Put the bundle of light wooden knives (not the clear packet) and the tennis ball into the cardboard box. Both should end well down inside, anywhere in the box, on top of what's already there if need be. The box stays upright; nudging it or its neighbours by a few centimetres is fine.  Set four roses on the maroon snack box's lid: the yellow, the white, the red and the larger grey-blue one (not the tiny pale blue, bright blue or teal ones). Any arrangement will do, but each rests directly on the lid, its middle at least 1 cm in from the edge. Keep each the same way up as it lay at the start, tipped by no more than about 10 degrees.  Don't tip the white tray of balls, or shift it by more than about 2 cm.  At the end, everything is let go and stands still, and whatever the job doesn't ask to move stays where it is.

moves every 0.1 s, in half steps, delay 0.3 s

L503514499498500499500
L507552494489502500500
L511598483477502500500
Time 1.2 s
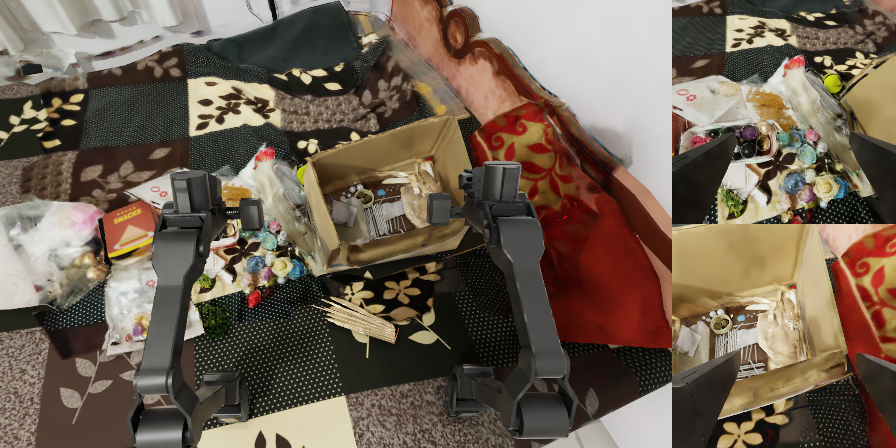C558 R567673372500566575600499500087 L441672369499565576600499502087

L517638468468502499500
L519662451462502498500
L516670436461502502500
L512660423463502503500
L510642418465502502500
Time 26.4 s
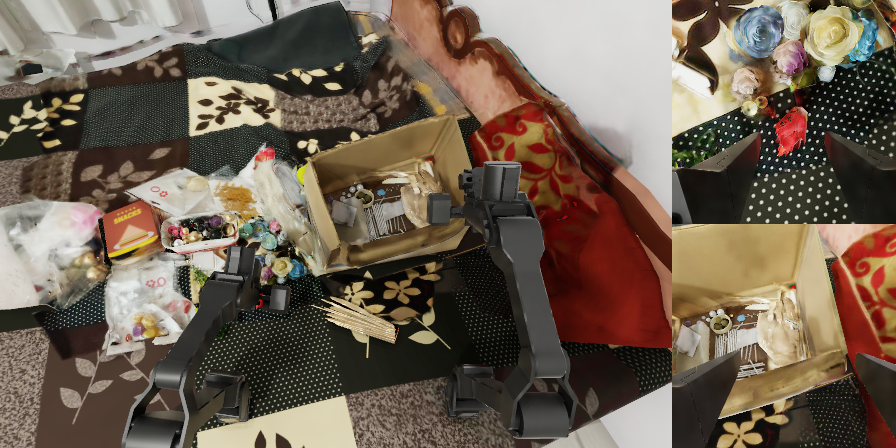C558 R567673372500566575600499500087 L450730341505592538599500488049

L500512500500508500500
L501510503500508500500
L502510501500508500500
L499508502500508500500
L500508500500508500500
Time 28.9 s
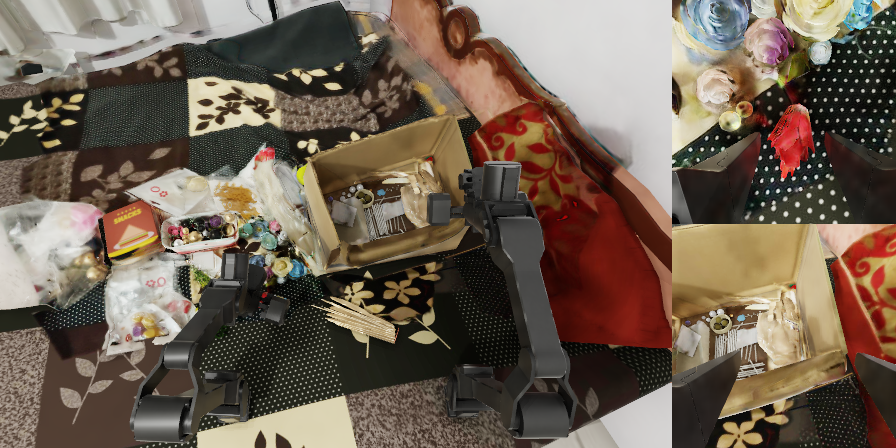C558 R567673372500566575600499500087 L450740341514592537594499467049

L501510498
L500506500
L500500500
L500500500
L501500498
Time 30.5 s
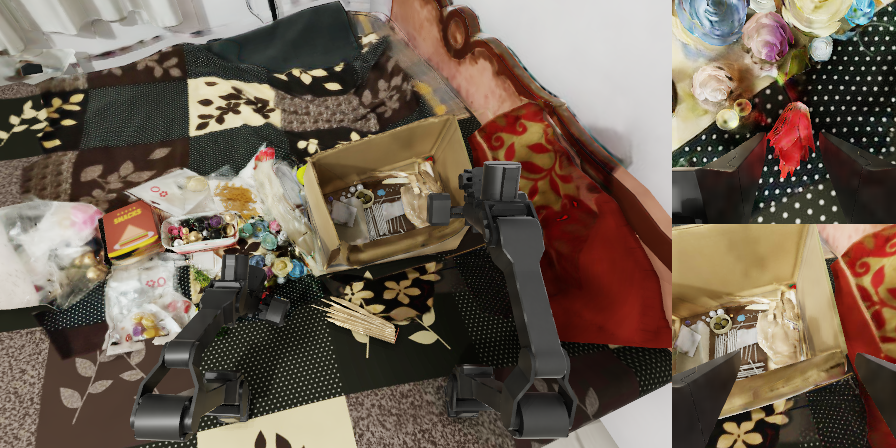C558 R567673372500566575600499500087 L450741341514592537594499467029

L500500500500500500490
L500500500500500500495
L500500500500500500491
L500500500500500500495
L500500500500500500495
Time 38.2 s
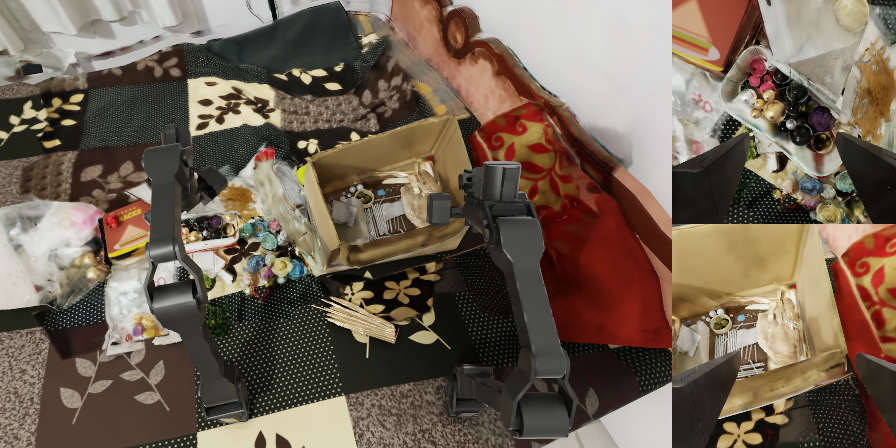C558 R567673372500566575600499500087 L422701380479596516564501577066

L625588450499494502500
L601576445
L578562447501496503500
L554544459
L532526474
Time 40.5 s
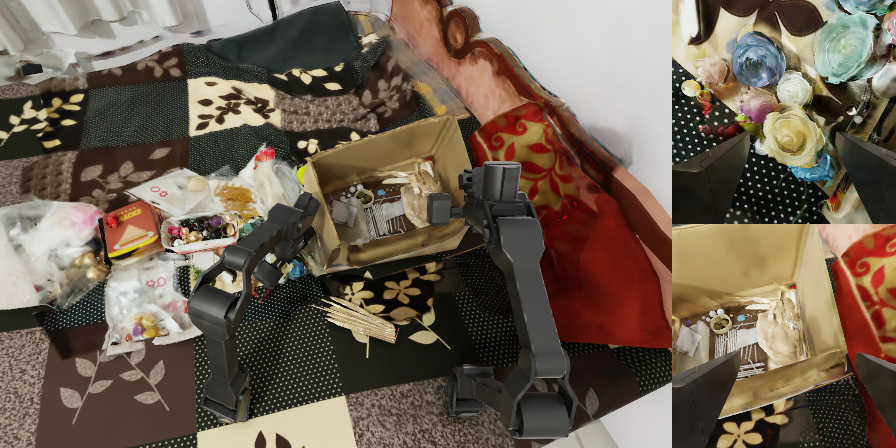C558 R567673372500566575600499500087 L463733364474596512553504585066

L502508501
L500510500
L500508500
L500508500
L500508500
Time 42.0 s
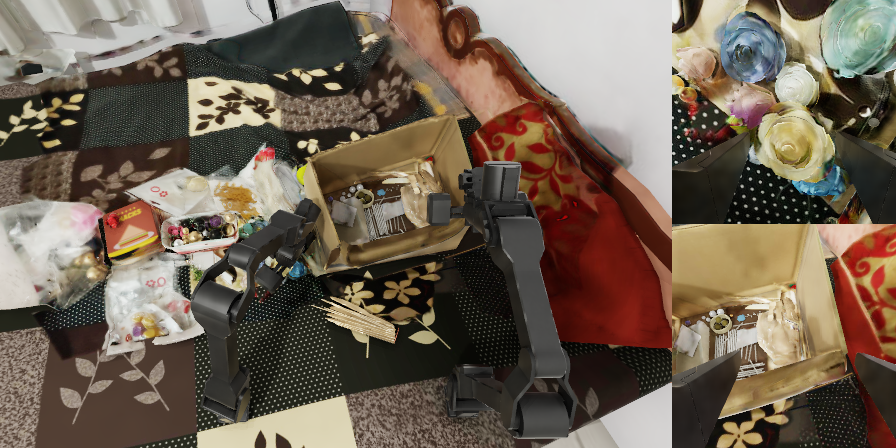C558 R567673372500566575600499501087 L463738364474596512553504585066

L500508500
L501510498
L500500500
L500500500
hold
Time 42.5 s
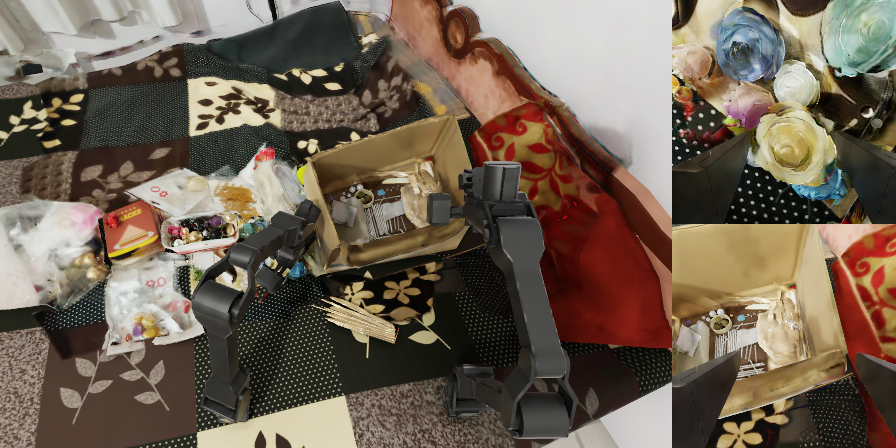C558 R567673372500566575600499501087 L463739364474596513553503585066

hold
L500500500
L500496500
L501498503502500501465
L501500503502500501465
L500500500501500498479
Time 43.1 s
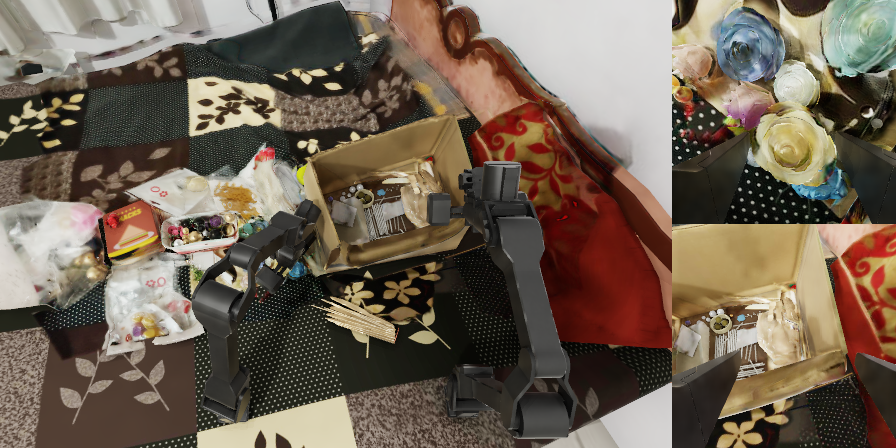C558 R567673372500566575600499501087 L463739364474596512553504585066

L499494502504500500490
L499498497500500500491
L500500500500500500491
L495472502500506500490
L490444503500512500490
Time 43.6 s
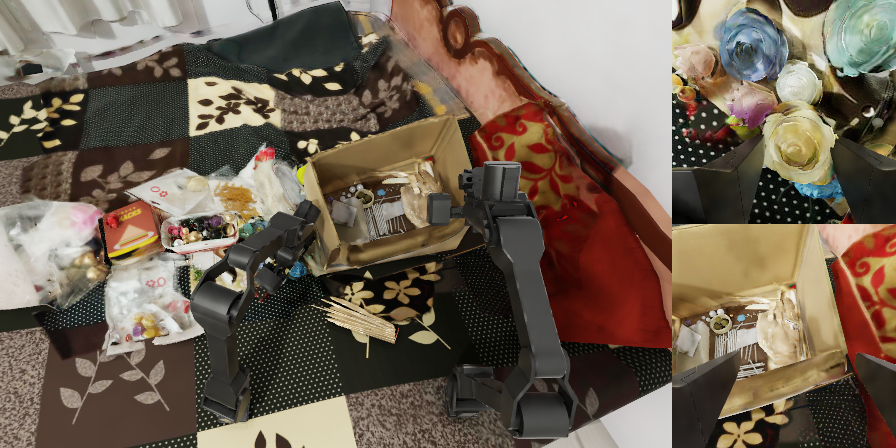C558 R567673372500566575600499500087 L463739364474596513553503585041

L472422506503524499490
L455416506500532500490
L441420509500536500490
L434426509500536500490
L424436507500536500490
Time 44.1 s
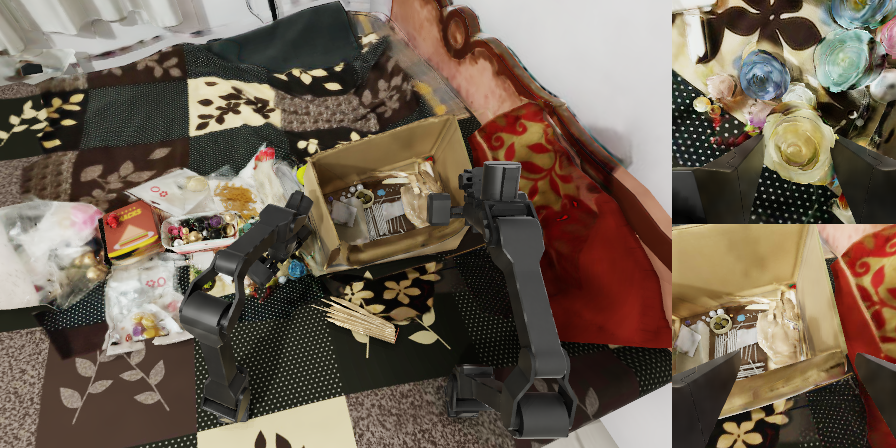C558 R567673372500566575600499501087 L457726365477596517565502576041

L422438513501536498490
L454462508500522500490
L486486503500508500490
L504500500
hold
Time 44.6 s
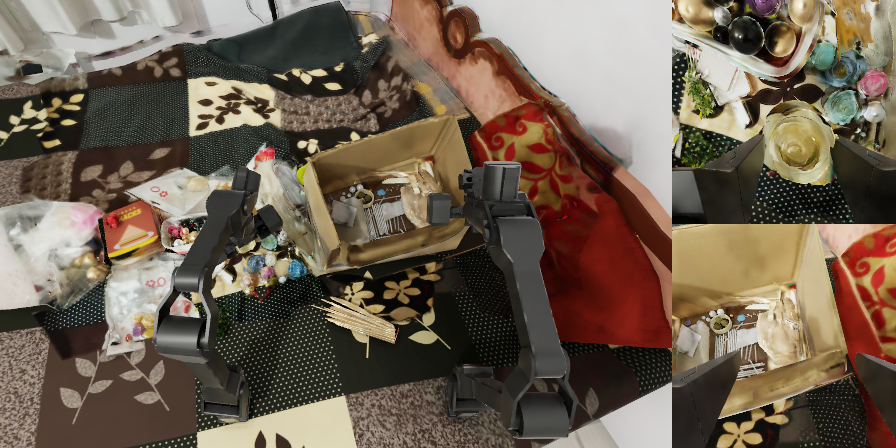C558 R567673372500566575600499501087 L440710367484596522584502555041

hold
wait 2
L493498506
L469494518
L436490533498500499490
L402486543
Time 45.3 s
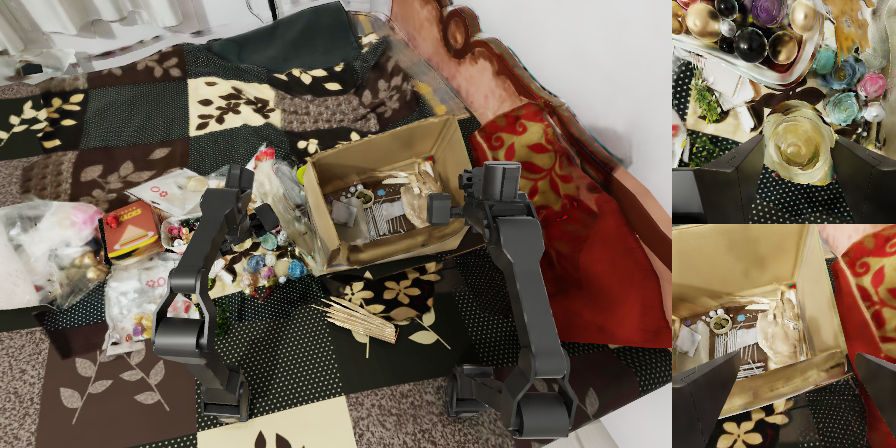C558 R567673372500566575600499501087 L441710367484596522583501555041

L372484547496500499490
L347484542
L328488528
L318492509
L317496491
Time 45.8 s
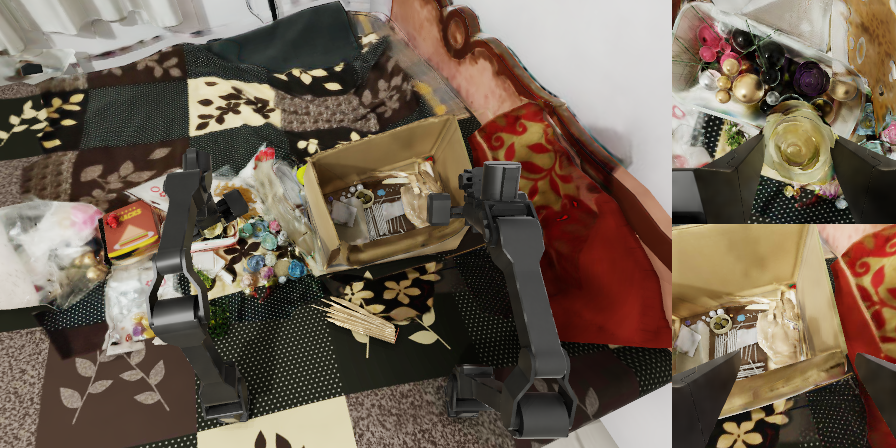C558 R567673372500566575600499501087 L415708377486597520583501555041

L330498475502502501490
L354500467
L391502466501502503490
L434500477
L475500492
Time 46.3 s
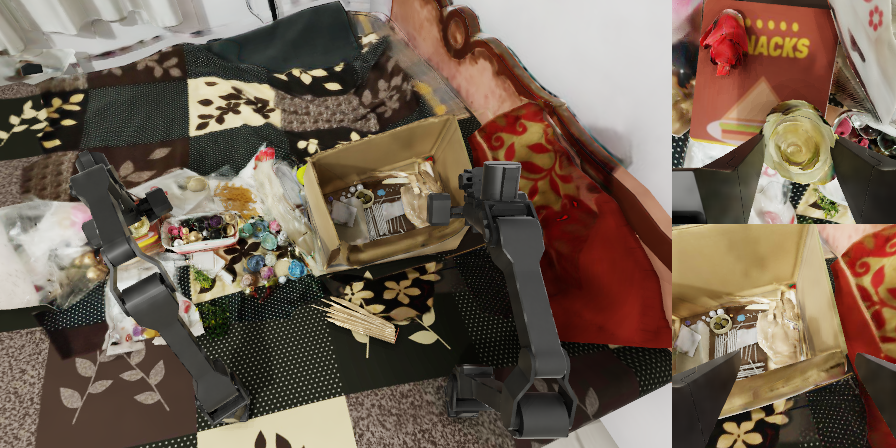C558 R567673372500566575600499501087 L372707375487597521584499555041

L496500500
hold
hold
hold
hold
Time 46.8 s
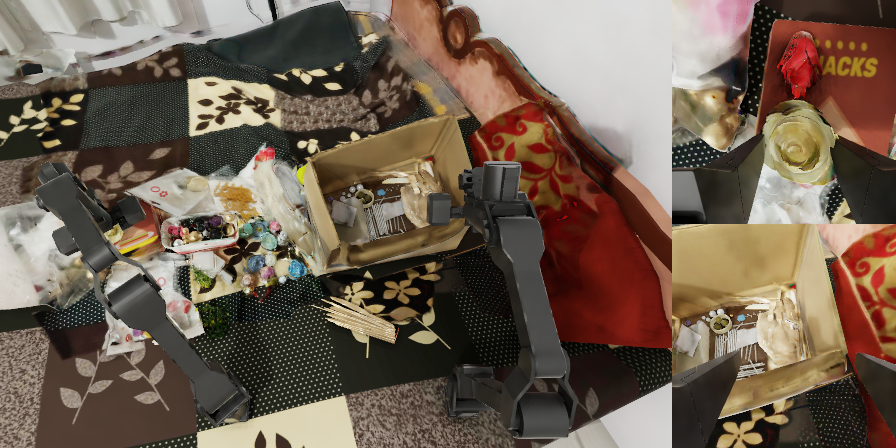C558 R567673372500566575600499501087 L364708372487597521584500554041

L500512500503500499490
L500524500
L500522500
L500508500502500501521
L500500500500500500521
L501498498500500500514
hold
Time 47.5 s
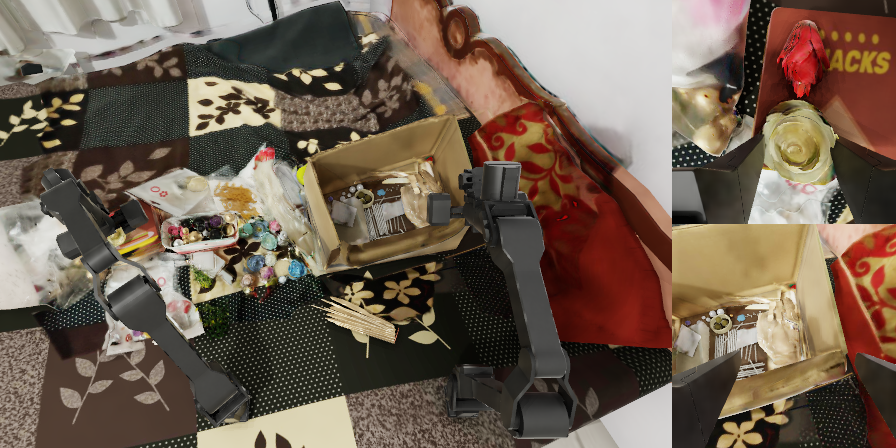C558 R567673372500566575600499501087 L364712372487597522584498554046

hold
hold
hold
hold
L508470495504508501500
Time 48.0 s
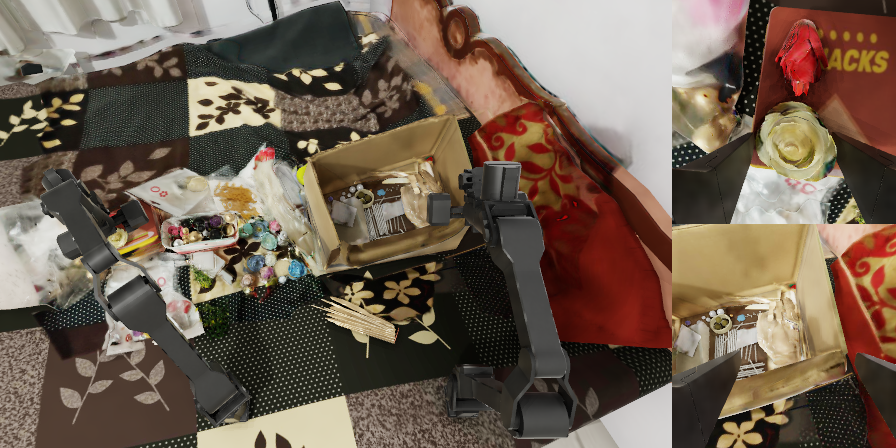C558 R567673372500566575600499501087 L364711372487597523584498554059

L515440489507514503500
L531422475511524504500
L543422465513528505500
L555430457513530505500
L559434454513530505500
L564440450513530505500
L565442448513530505500
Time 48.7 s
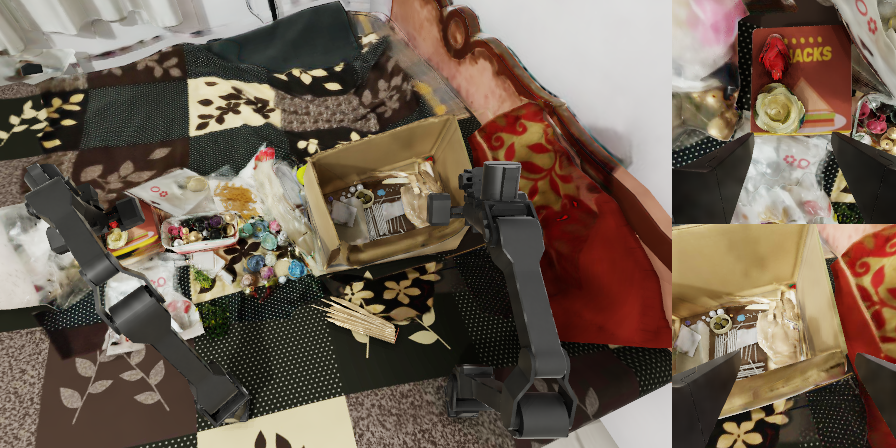C558 R567673372500566575600499501087 L372694365490593534593496537059

L539468470507518503500
L513490490502506501500
hold
hold
hold
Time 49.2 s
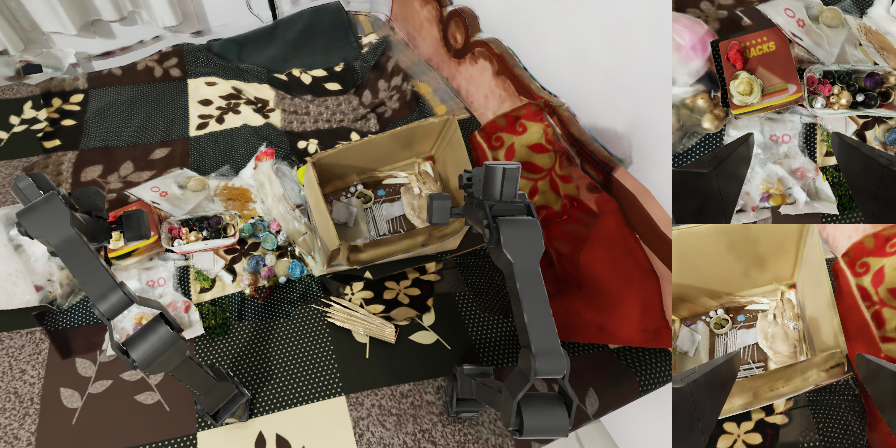C558 R567673372500566575600499501087 L383682357494590544598497519059

hold
L505506504
L520516514
L543530527498502499500
L565544538496502500500
L584558543
L600568541497502501500
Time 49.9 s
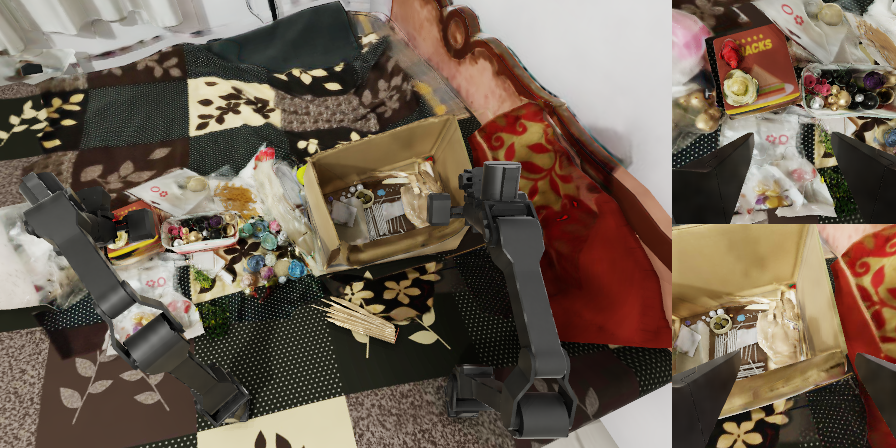C558 R567673372500566575600499501087 L387686360495590543598497519059

L614576533
L624580524
L627584510500502500500
L624584494
L617578481503502503500
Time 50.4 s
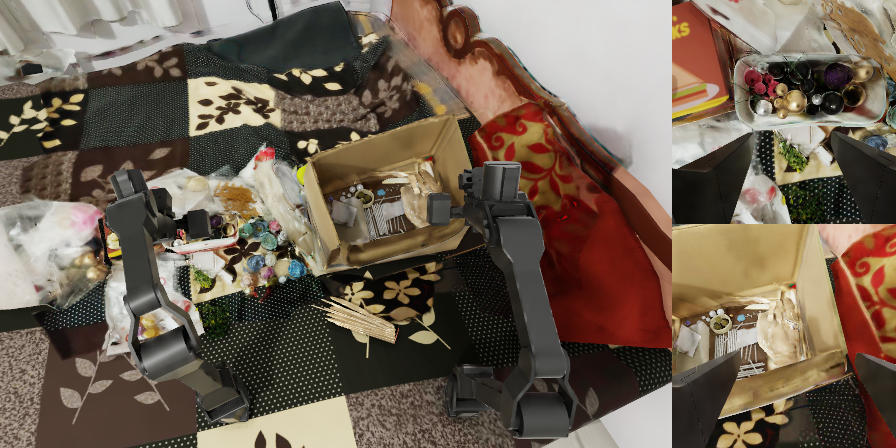C558 R567673372500566575600499501087 L413703368495591540599498517059

L605572472506502502500
L586564467506500500500
L567552466
L548536471504500500500
L528520483
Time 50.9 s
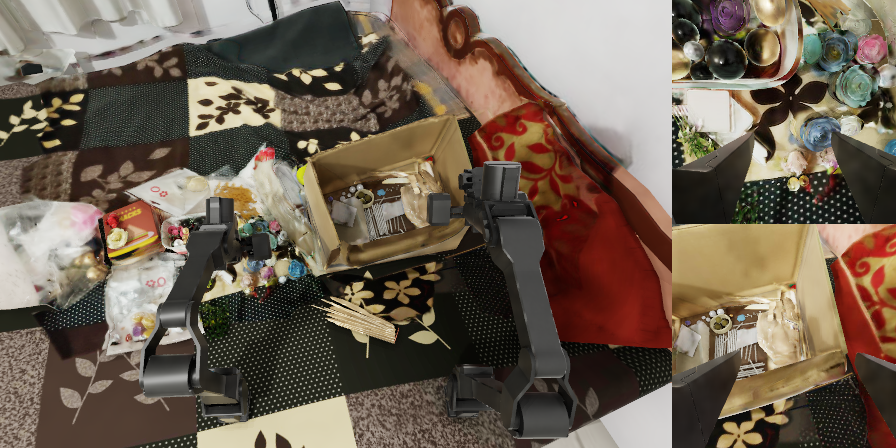C558 R567673372500566575600499501087 L441722363493590543599500515059

L511508494
hold
hold
hold
hold
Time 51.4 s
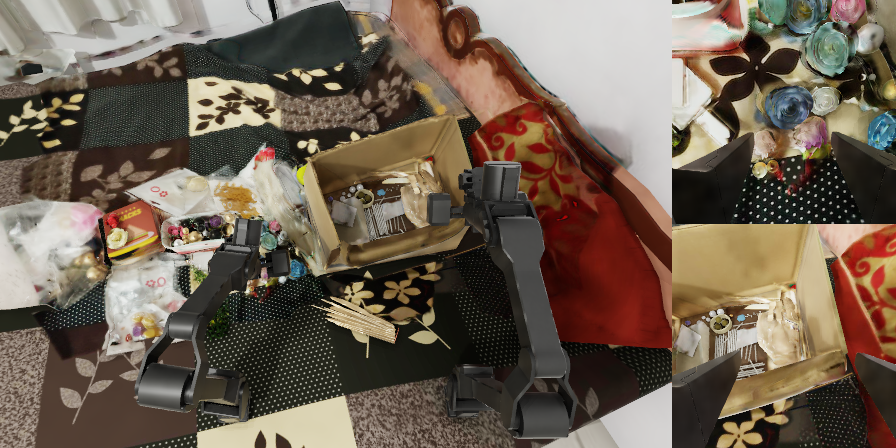C558 R567673372500566575600499501087 L447727359493589544599501514059

L497508507502496501496
L495518513502494501500
L494526515500492500500
L494528515500492500500
L495522513
L496522511
L498524512
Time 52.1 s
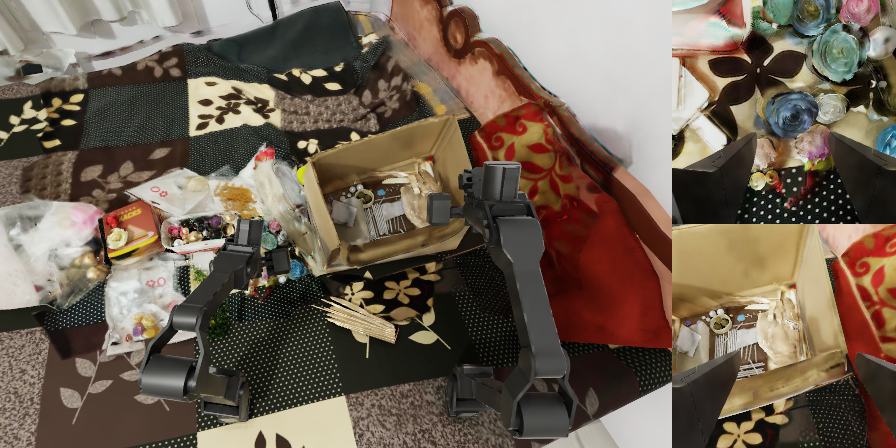C558 R567673372500566575600499501087 L446731362490589545598501519055

L498524510
L498520510
L497520507
L499514504498500499469
L502506501498500499469
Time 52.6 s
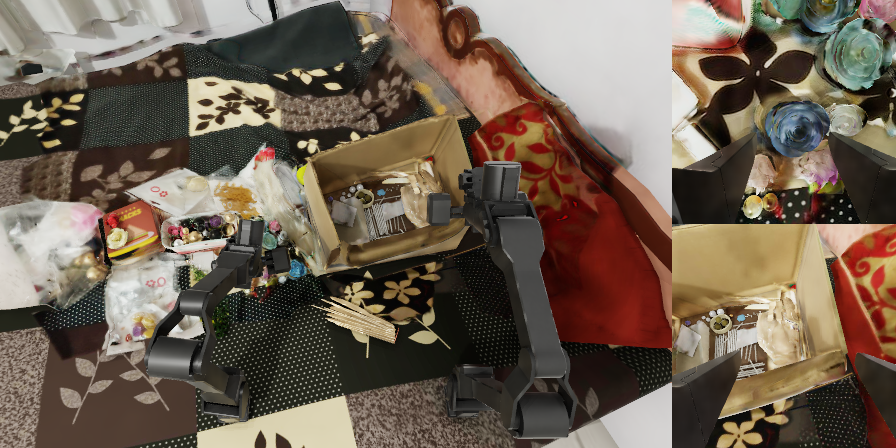C558 R567673372500566575600499501087 L445737365490589545598501521055

L502500501500500500483
L502500501500500500493
L500500500500500500493
L501502498500500500493
L500474500500498500490
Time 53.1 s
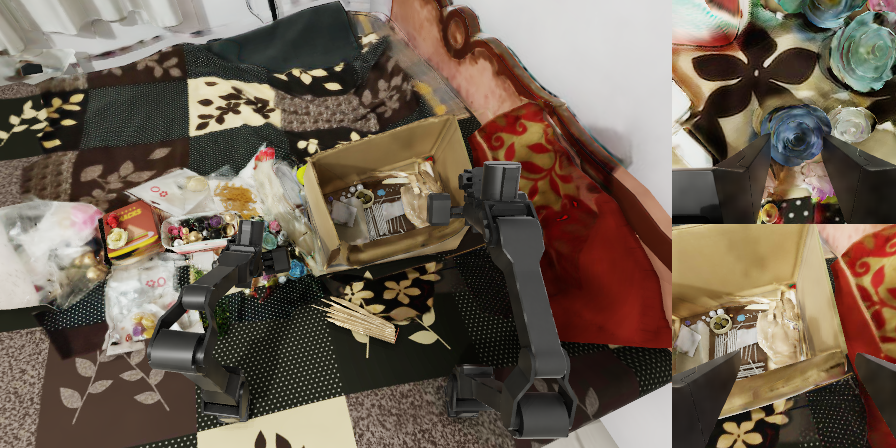C558 R567673372500566575600499501087 L445738365490589545598501521032

L500450500500496500490
L495422507500488500490
L494410510500484500490
L491402513502480501490
L488404515500476500490
L486404520500472500490
